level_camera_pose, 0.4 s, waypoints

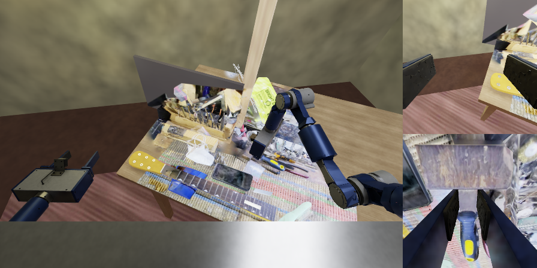R 243 694 423, 0 100 1, 61 -1 79, 21. L -394 551 328, 0 38 92, 100 2 -1, 86. Base. Camera 761, 0 79 61, 100 0 0
R561674356500600501561499579021 L402638332500538592600502499086 B500500500

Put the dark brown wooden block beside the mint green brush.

R576672339500600501586499550000
